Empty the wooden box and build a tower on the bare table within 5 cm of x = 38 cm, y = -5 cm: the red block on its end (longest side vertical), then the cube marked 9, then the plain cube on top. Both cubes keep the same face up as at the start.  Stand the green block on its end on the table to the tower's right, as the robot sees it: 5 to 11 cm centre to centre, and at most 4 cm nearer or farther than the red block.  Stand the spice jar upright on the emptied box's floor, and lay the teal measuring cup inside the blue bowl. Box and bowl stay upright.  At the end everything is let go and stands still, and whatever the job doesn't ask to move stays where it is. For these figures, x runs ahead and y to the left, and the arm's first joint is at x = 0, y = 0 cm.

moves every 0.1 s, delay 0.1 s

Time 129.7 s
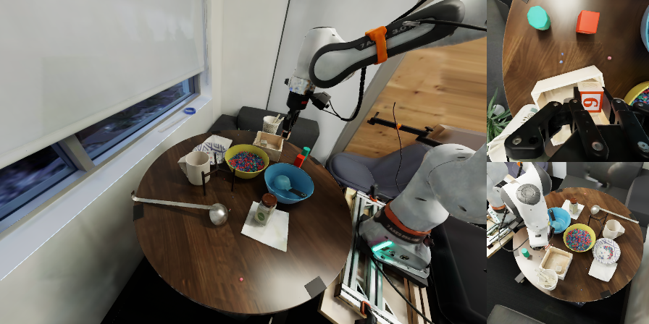C540 R558588398500600497444498417030e644479327

R538501475504508500490
R535505477504504500490
R533509479504503500490
R529509482504502500490
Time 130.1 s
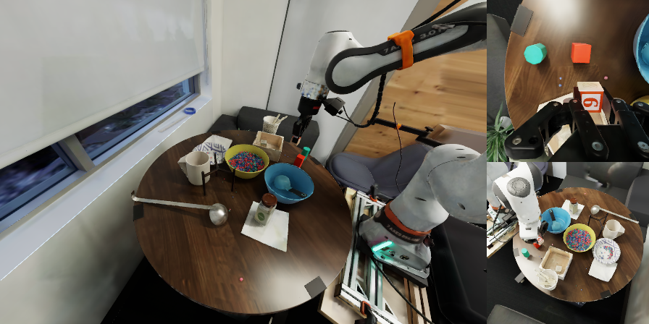C540 R567589391501600496439497420030e652479322

R523507486505502501490
R517508491505502501490
R513508494505501501490
R510508497505501501490
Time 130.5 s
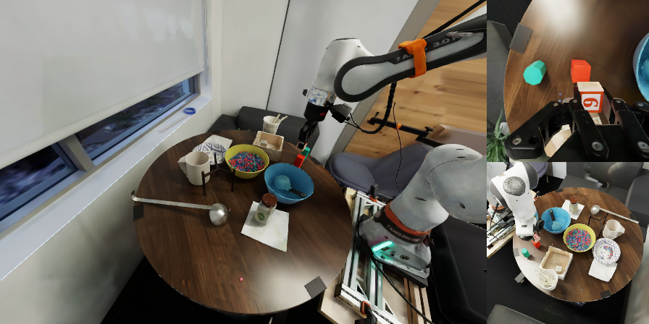C540 R572592388501600495439497421030e656479319

R509508498505501501490
R508508499505501501490
R508508499505501501490
R508507499505501501490
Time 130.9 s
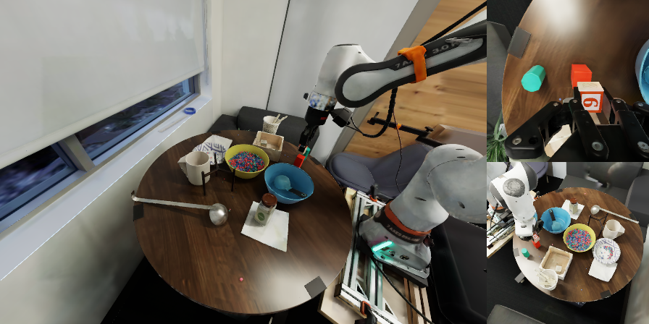C540 R573595387501600496439497421030e657479319

R507504500505501500490
R506501500505501500490
R505499501505501501490
R504499501505502501490
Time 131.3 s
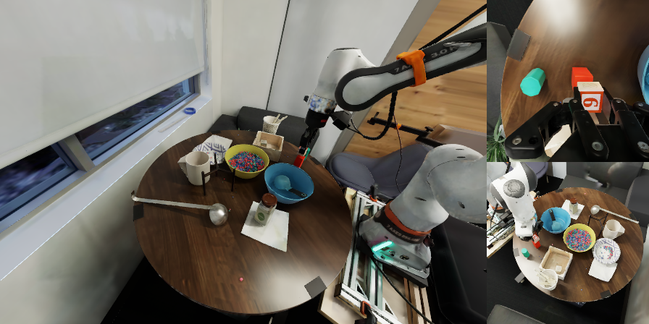C540 R573596386501600496439497421030e657479319

R505499501505502501490
R505499501504502501490
R505498500503501501490
R503498499
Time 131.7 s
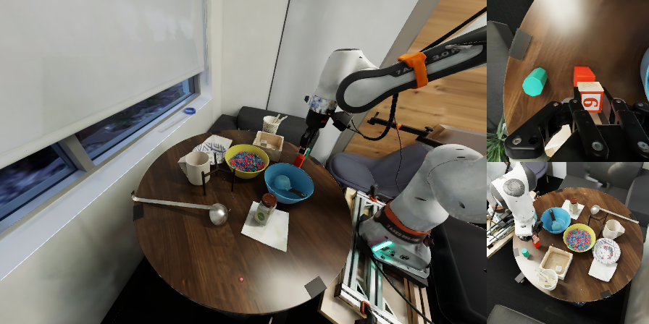C540 R574597387501600499438499421030e658480318

R502498499
hold
hold
hold
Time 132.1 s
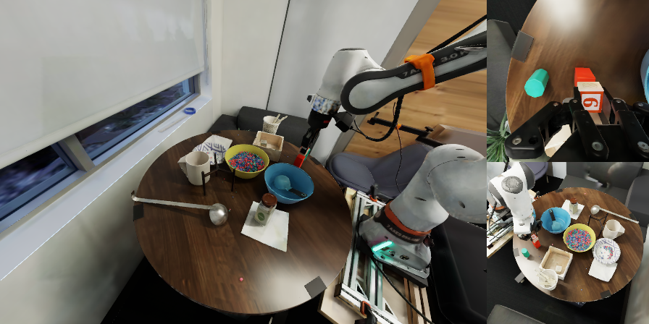C540 R575596386500600500438500421030e660480317

R499501501
R499501501
R499501501
R499501501
R499501501
R499501501
R498501501
R498501501
R498501501
R498501501
R498500501
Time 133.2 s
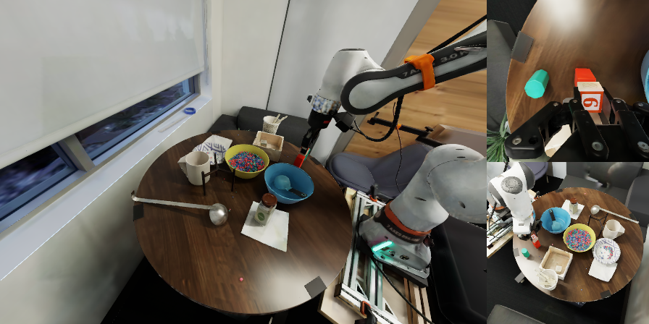C540 R575596386500600500438500422030e660480317

R498499501
R499499501
hold
hold
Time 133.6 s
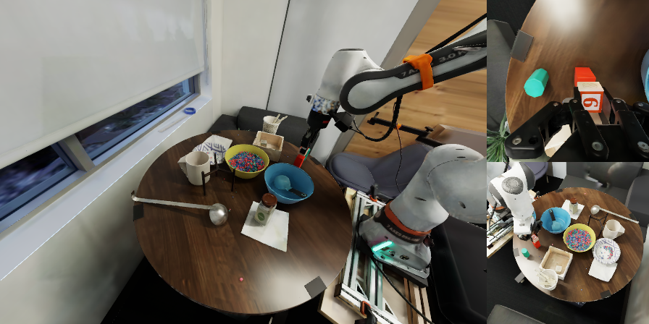C540 R574596387500600500438500421030e659480318

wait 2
R500501499500498500490
R500503499500496500490
R500505499500496500490
R500507499500497500490
R500509499
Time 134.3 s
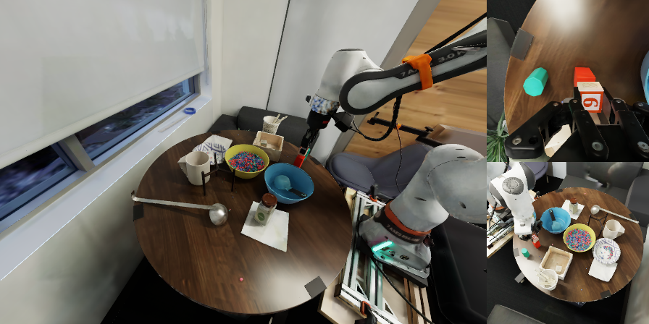C540 R574597386500600499440500420030e659480318

R500511499
R501509499
R501507499
R502505498
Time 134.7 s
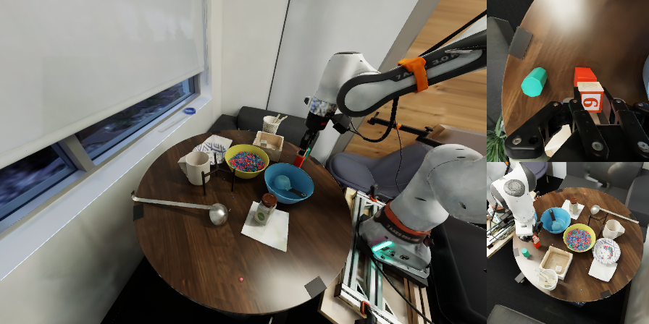C540 R574599387501600499441500419030e657479319

R502503498
R502503498
R502502498
R502502498
R502501498
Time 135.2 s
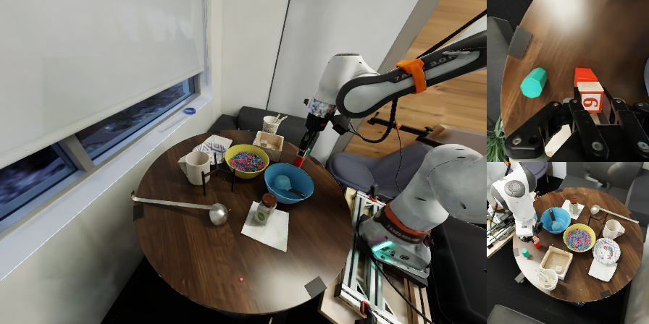C540 R574599387500600499441500419030e657479319

R501500499501500500517
R501499499501500500517
R501498499501500500517
R501498499500500500510
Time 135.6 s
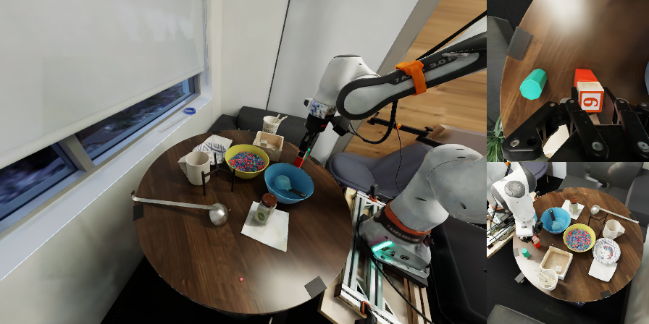C540 R574600386500600500441500419040e657479319

R500498499
R500498499
hold
hold
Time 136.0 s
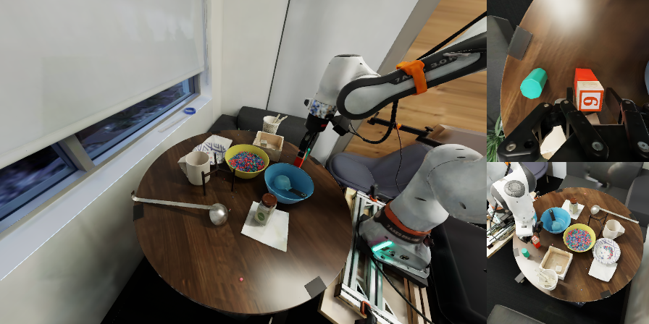C540 R574600387500600500441500419047e657479319

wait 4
R501489499
R501477499
R493469506500507501500
R485463513501513502500
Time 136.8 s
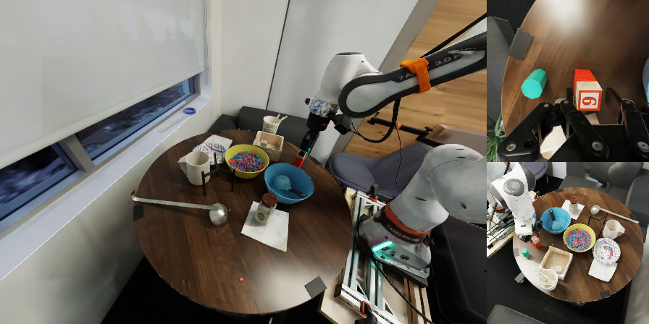C540 R574597386500600500441500419047e659480318

R476472522501519502500
R470483527500523502500
R466494531500526502500
R462503534499527501500
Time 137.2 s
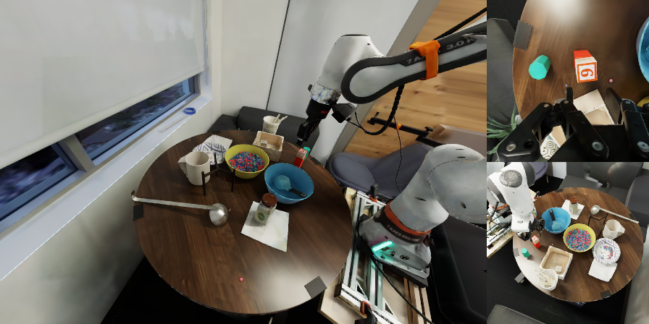C540 R569588391496600503429500430047e659480318

R458509537498527502500
R455513539498527503500
R454516540499528503507
R455517540499528503507
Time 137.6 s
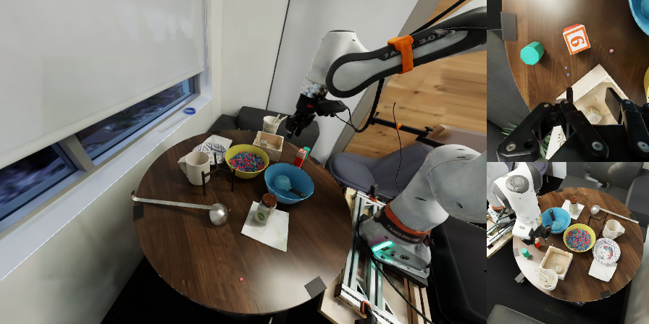C540 R560588401495600505412498453047e648479324

R455518539499528504506
R456519537499527504500
R465516529498520503500
R468517526498518503500
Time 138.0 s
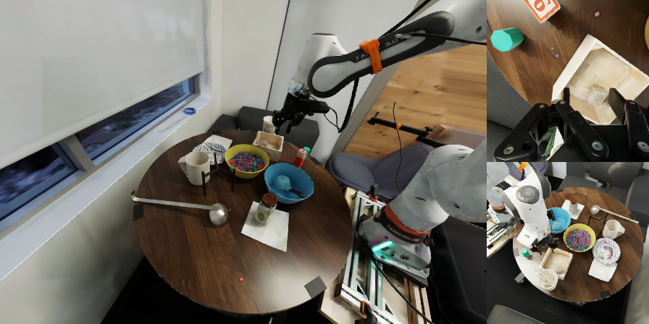C540 R550591410494599508403496476054e638479330

R471517524498516503500
R473517522499516503500
R475516520499514503500
R478517517499511502500
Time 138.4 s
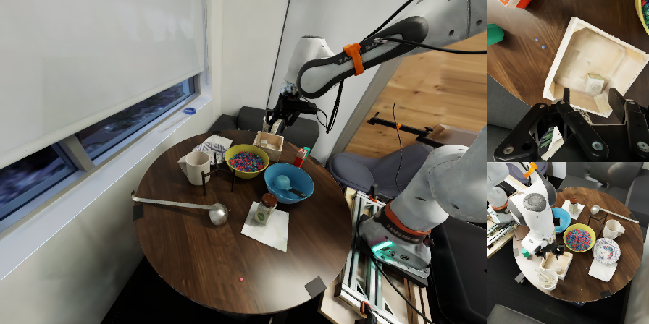C540 R545593414493599509401494490054e632481335

R481517515499508502500
R484517513499506502500
R485517512498506502500
R486517512498505501500
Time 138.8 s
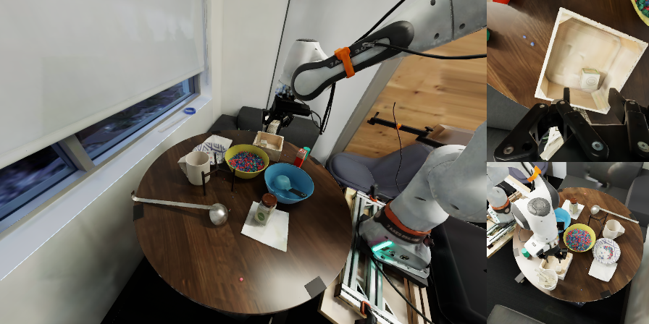C540 R543595416493599510400493494054e629482337

R486516512498505501500
R487515510499504502500
R488513509499504502500
R490511507499503502500
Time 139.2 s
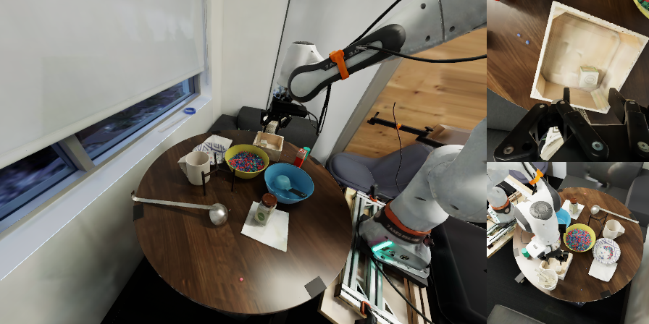C540 R541597418493599510400493497054e627482338

R491510506498503501500
R491509506498503501500
R492510505498502501500
R493509505
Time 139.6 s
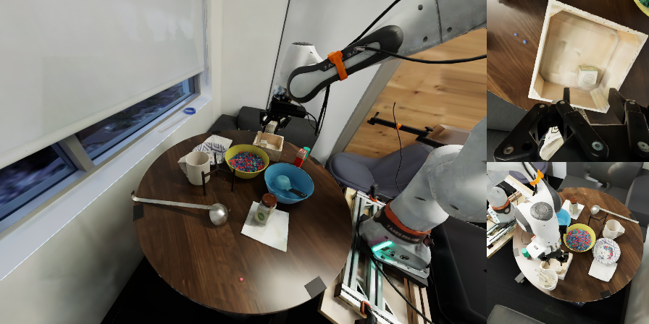C540 R540597419493599510400493499054e626483339

R494507504
R496504502
R498500501
hold
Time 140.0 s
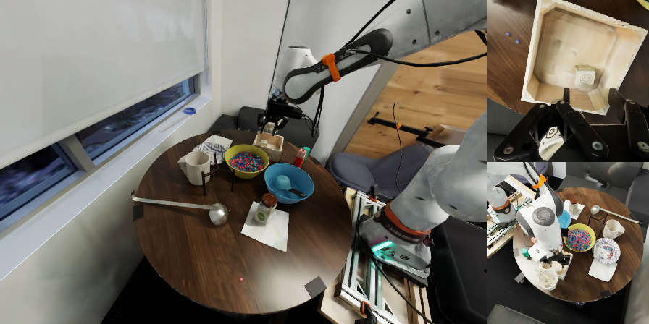C540 R539600420492599509400492500054e624484341

R501497499
R502498498
R502499498
R503499498
R503499498
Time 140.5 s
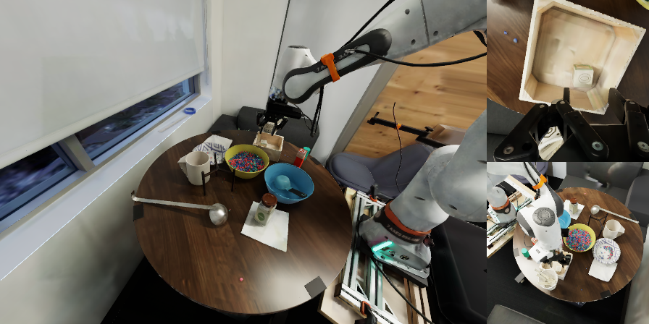C540 R538600420492599509400492500054e624484341

R503499498
R502499498
R502499498
R503505498501502500500
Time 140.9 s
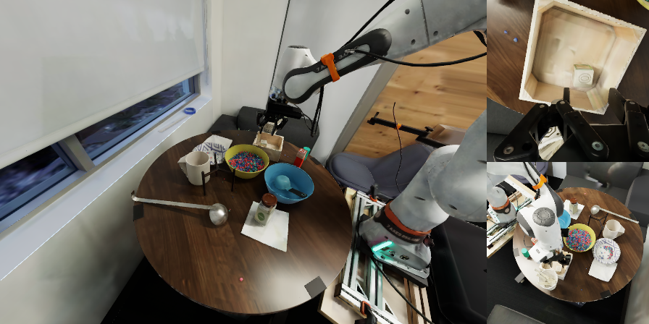C540 R538600420492599509400492499054e624484341

R503511498502503499500
R503516498502503499500
R502520498502503499500
R501522500502502499500
R499523501502502499500
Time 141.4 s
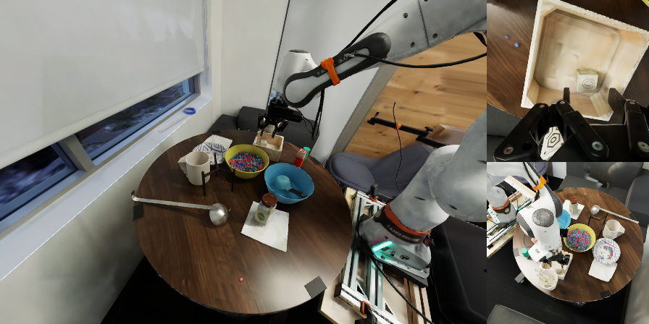C540 R540603419492599509400492500054e624484341

R498524503502502499500
R497524503502502499500
R497524504502502499500
R497523504
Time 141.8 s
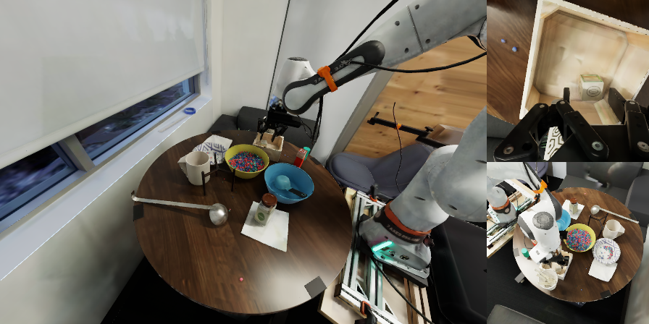C540 R540608418492599509400492501054e622485343

R497518504
R497512504
R497508503
R497505503
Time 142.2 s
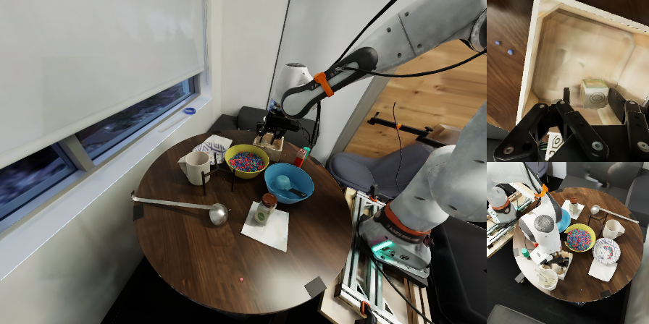C540 R540612419492599509400492501054e620486344

R497505503
R497505503
R497505503502501498491
R498504502501500499491
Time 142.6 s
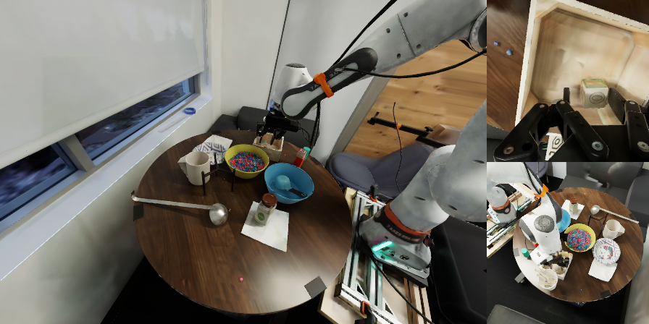C540 R540612419492599510400492502053e620486344

R498502502501500499493
R498500503
R499499503
R499499502
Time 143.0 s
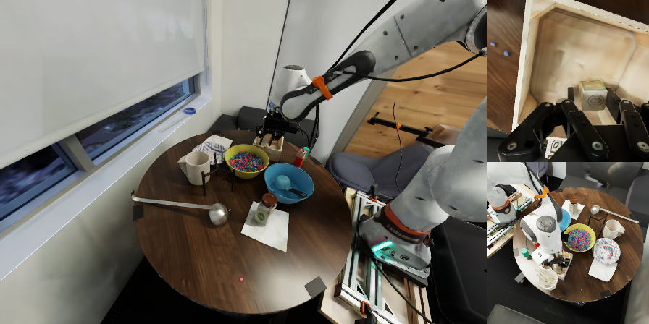C540 R539613419493599511400493502044e619487345

hold
hold
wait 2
R501500500500500500491
R501501500500500500491
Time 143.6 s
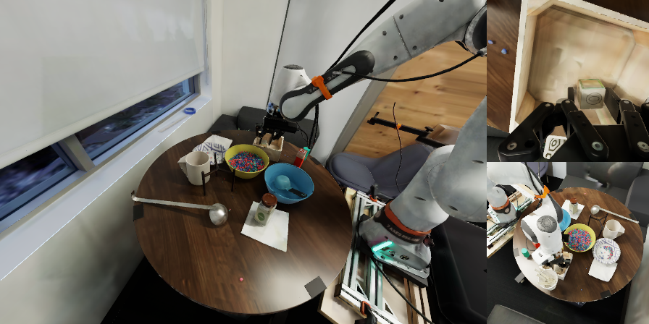C540 R539613419493599511400493502044e619487345

R501502500500500500492
R501503500
R501502500500500500464
R500502500500500500464
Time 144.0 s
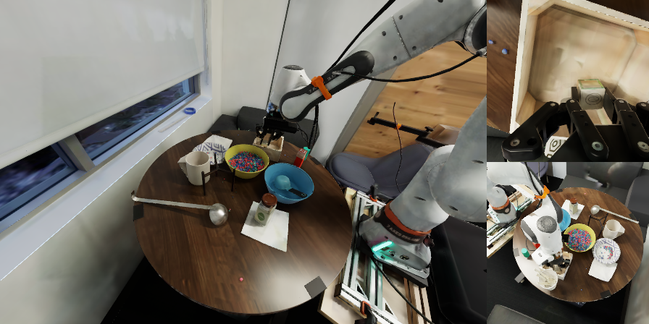C540 R539614419493599511400493502035e619487345

R500501500500500500464
R500500500500500500470
R500500500500500500470
R500500500500500500470
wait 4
R502488498
R504476496
R504457496
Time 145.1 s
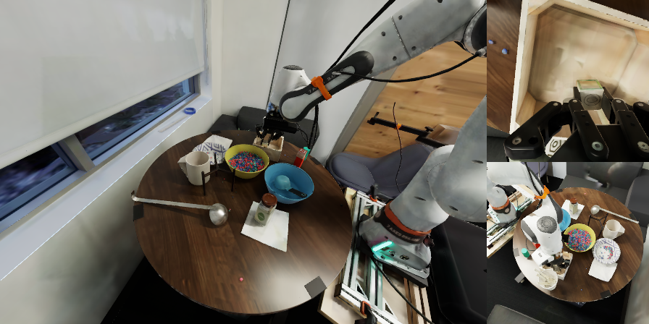C540 R539613420493599511400493502030e619487345

R505440495
R511430489499504500490
R517426483499508500490
R528440474499513500490
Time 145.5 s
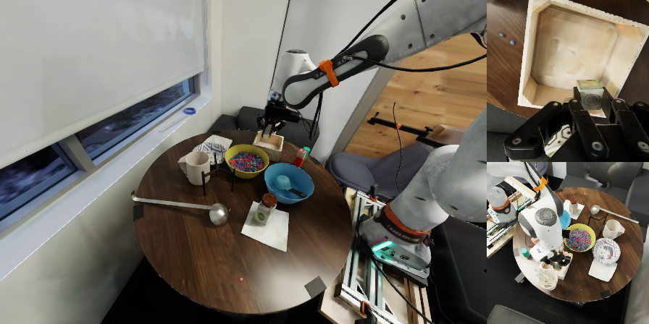C540 R539597420493599511400492505030e626483340

R535455466500516500490
R538470463500517500490
R542480458499517499490
R544485456499518499490
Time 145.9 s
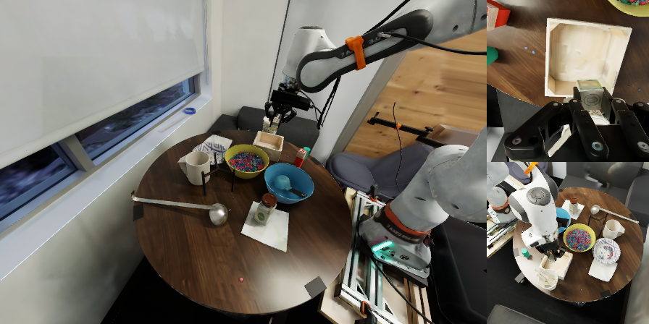C540 R545586414495599513402492520030e635480333

R543486455499517500490
R544488455500517500490
R546489455501517500490
R547491456501518500490
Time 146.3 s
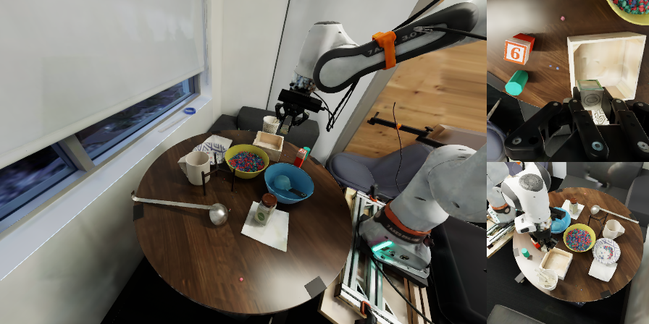C540 R555583404498599512407493537030e645479325

R546496458501517500490
R542501463501515500490
R537504469501512500490
R532505474501510500490
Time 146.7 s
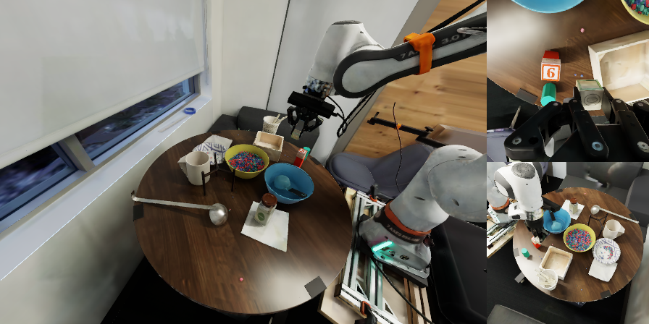C540 R565583394500599512415493552030e654479316

R526503479501508500490
R521505483501506500490
R517506486501505500490
R514507489501504500490
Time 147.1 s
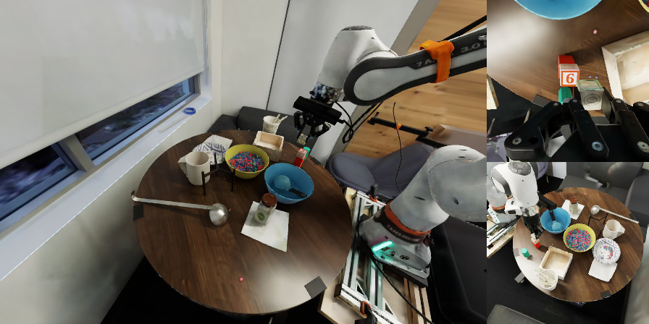C540 R570585389501599512419493559030e659480311

R512507491501503500490
R510507492
R509507493501502501490
R508506494
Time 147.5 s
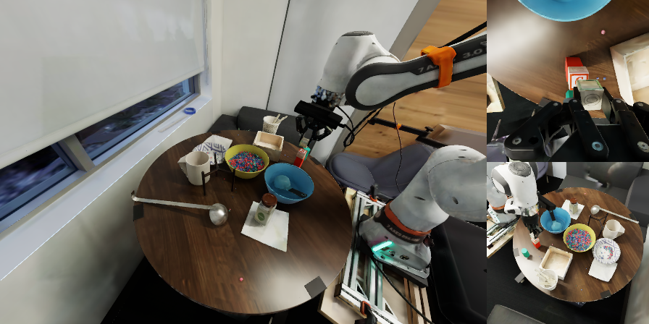C540 R572587388503599512421495561030e660481310

R506503495
R505501496
R504499497
R504499497
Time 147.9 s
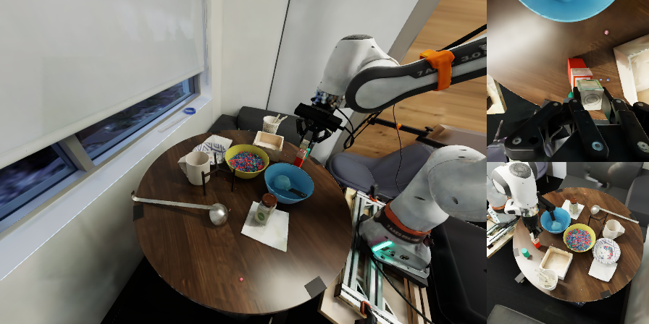C540 R573588387503599511421495561030e660481310

R504499497
R504499496
R503499496
R501499497
